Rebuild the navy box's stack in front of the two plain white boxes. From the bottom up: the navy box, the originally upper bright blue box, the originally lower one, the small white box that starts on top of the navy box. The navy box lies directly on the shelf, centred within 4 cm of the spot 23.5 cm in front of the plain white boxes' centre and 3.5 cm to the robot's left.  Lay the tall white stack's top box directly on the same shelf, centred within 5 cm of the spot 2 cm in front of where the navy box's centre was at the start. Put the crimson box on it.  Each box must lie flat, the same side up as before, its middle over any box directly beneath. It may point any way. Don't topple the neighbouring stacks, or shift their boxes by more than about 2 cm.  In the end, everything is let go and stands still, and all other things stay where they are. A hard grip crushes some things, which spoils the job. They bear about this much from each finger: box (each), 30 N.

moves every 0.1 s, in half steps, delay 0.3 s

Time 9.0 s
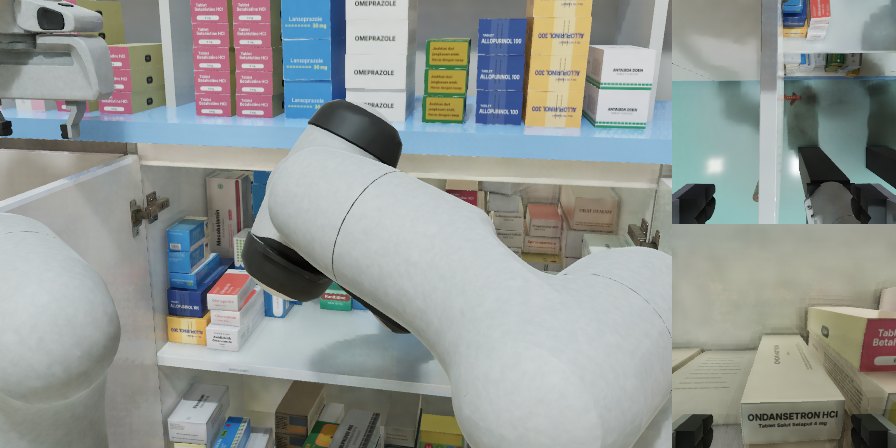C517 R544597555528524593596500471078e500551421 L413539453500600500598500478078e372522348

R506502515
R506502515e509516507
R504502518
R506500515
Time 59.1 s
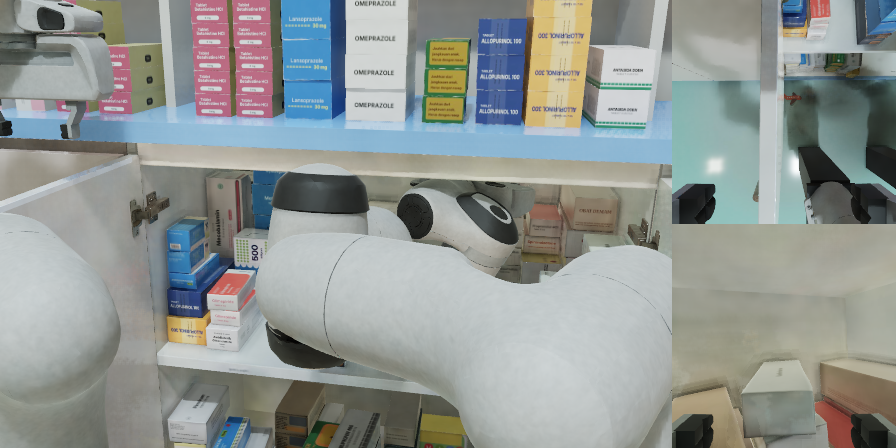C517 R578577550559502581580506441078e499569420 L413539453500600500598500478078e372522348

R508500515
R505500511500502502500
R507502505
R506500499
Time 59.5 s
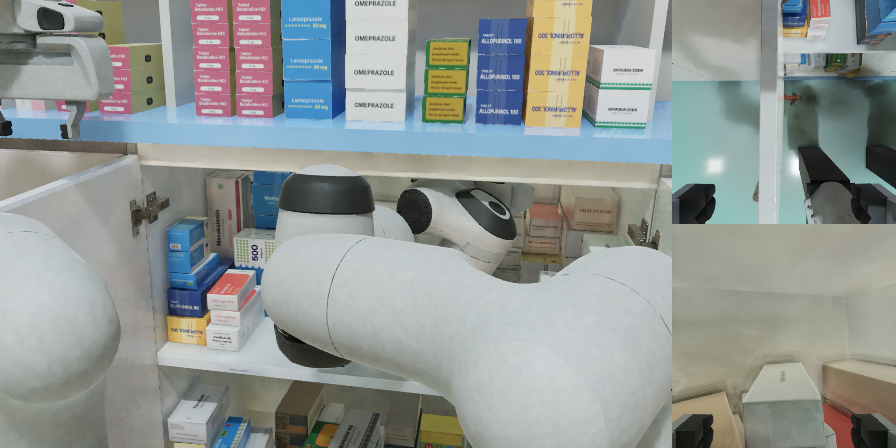C517 R578577553560502580580506440078e501570421 L413539453500600500598500478078e372522348

R504500500
R504500500
R504500500
R504502500
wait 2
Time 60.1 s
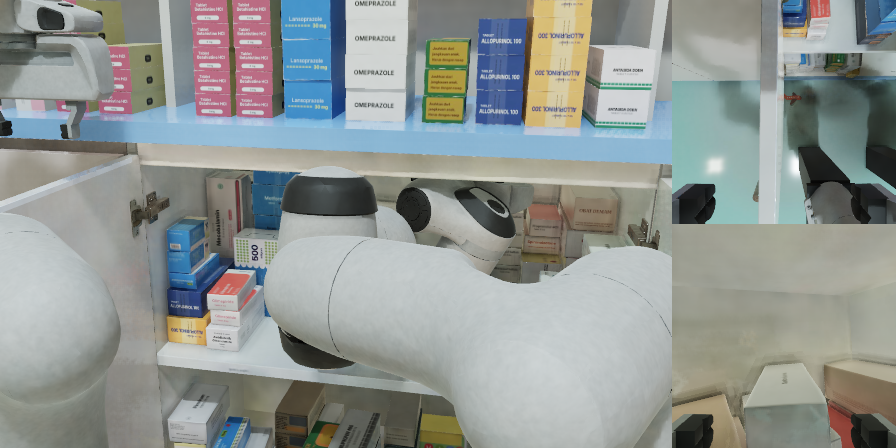C517 R579577554560503580579507440078e502570421 L413539453500600500598500478078e372522348

hold
hold
hold
hold
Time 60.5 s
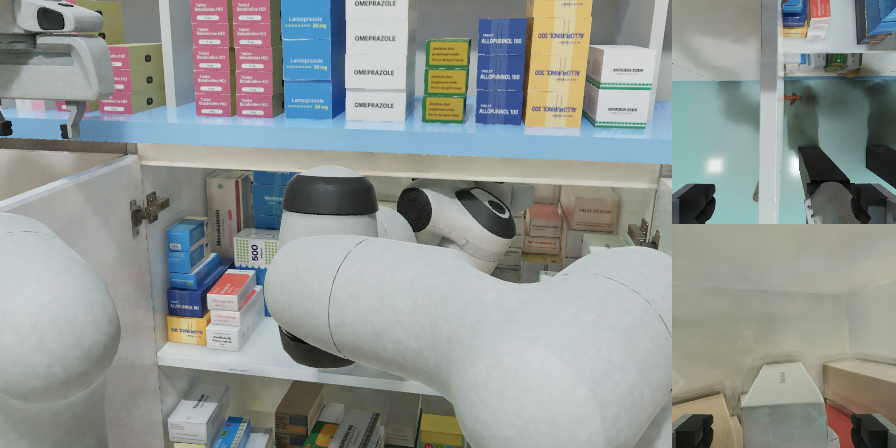C517 R579577554561503579579507439078e502569422 L413539453500600500598500478078e372522348

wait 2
R512502513492498501500
R521504526486496502500
R519500524488496503500
R516498520494498503500
R508510515494500501500
R508506515
R512498515496500500500
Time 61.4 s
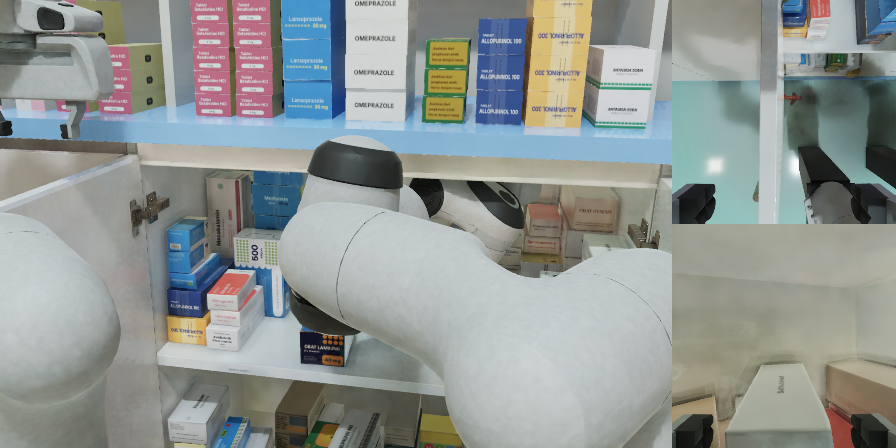C517 R583577558559509580580504440078e507562425 L413539453500600500598500478078e372522348

R510500513
R505504509
R502504504498502500471
R500504500498502500471
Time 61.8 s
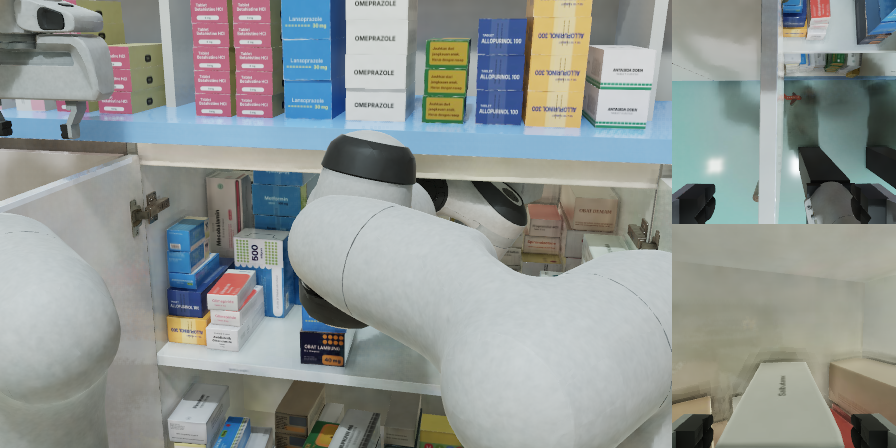C517 R584577561559511580580503441078e510561427 L413539453500600500598500478078e372522348

R500502500498500500486
hold
hold
hold
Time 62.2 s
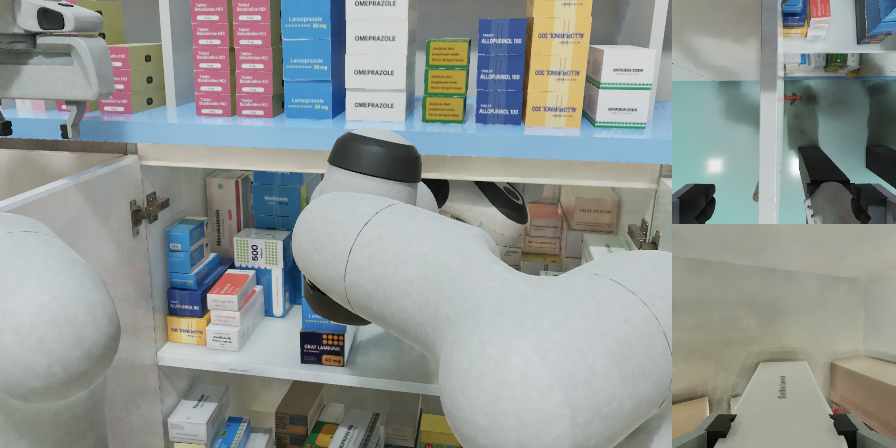C517 R585578562559512580580503440051e511560428 L413539453500600500598500478078e372522348

R497494494502500500500
R497486490504500498500
R497488492
R498494498
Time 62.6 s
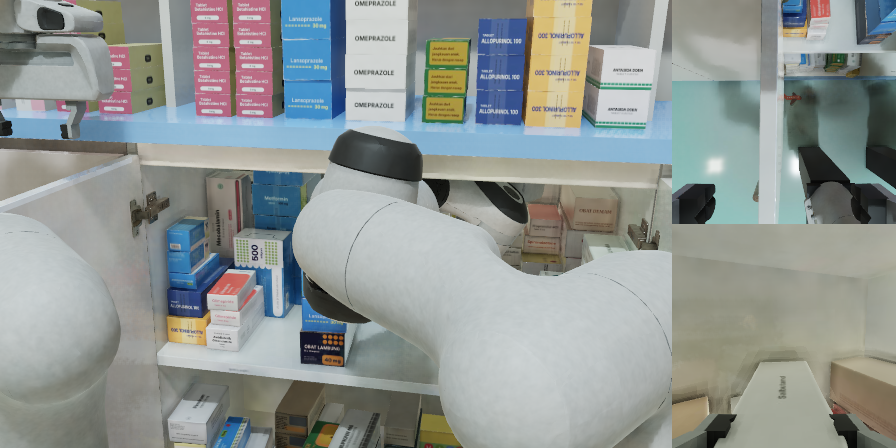C517 R585577562559513580580502441051e511560428 L413539453500600500598500478078e372522348

hold
hold
hold
hold
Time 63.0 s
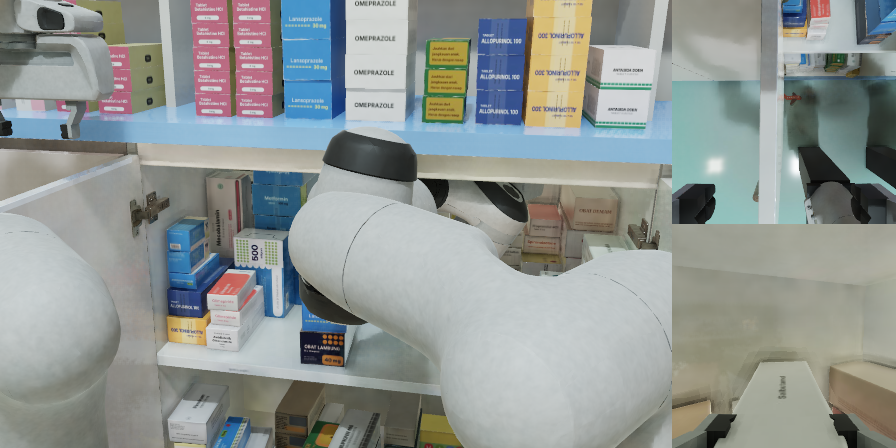C517 R584576561559511580581502441051e510560427 L413539453500600500598500478078e372522348

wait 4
R517496474509502495500
R532490450521502490500
R520494427521502488500
R495502426513500490500
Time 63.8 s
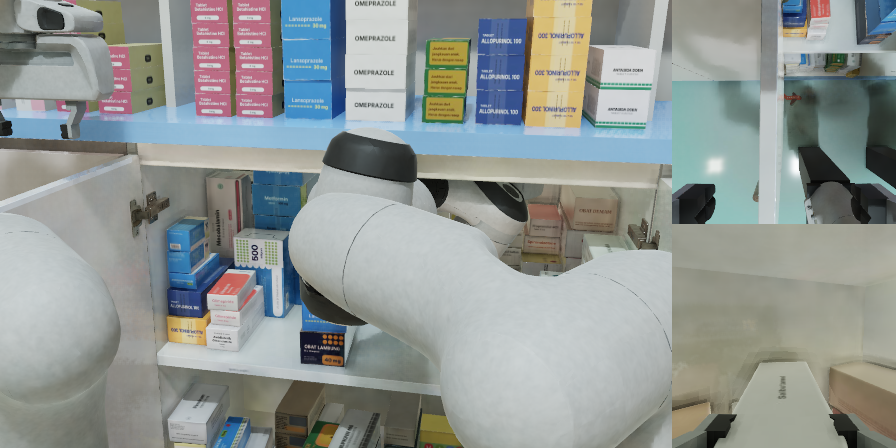C517 R585575560559510580580503440051e509562427 L413539453500600500598500478078e372522348

R481494440507502495500
R467496445502500500500
R460508450
R449512446494498501500
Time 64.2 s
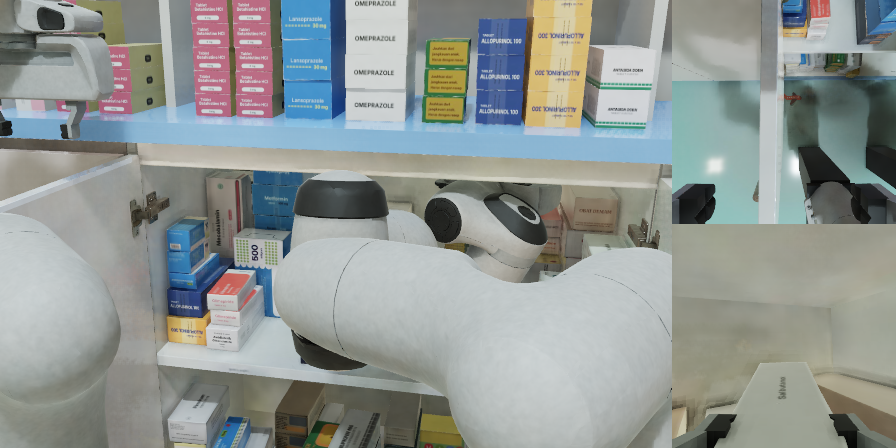C517 R588574548560496580580504440051e504571422 L413539453500600500598500478078e372522348

R465506460e463464474
R465508462494498503500e467456476
R463506462494498503500
R450510447492498503500
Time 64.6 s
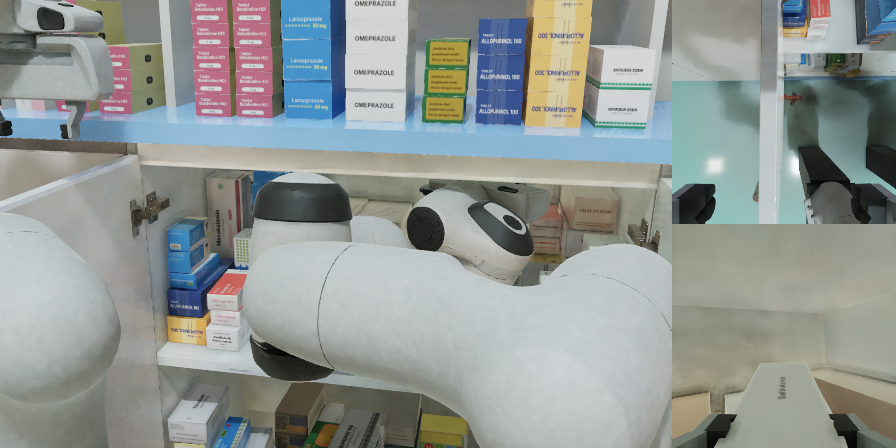C517 R580575539560496580580504441051e495570416 L413539453500600500598500478078e372522348

R461510458494498503500
R458512469492496503500
R457514475488494503500
R438518467487490506500
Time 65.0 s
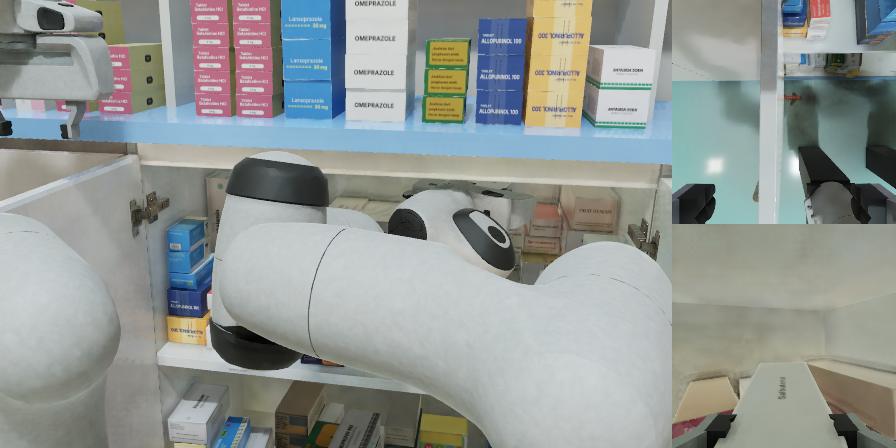C517 R571577530558501581581503442051e486563408 L413539453500600500598500478078e372522348

R452512471491494505500
R457512477491494505500
R452520483487490506500
R431522478483486508500
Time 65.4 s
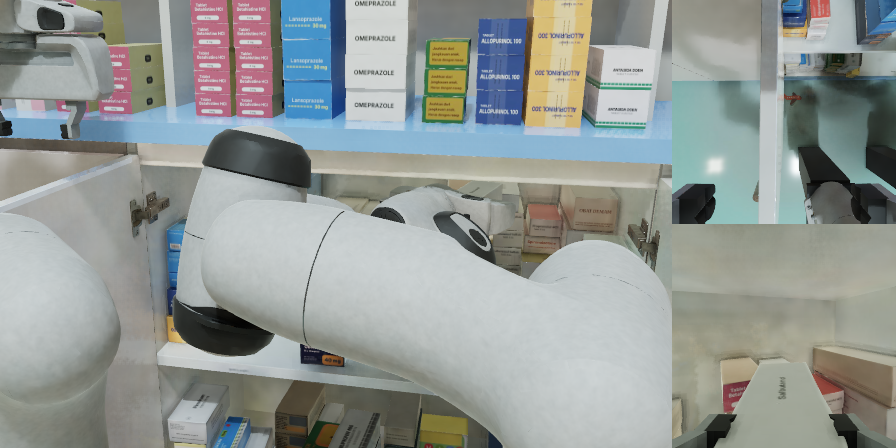C517 R560579525554508584584501445051e481555402 L413539453500600500598500478078e372522348

R453512479489492505500
R459518479485490506500
R453530477479484509500
R451522478481484510500
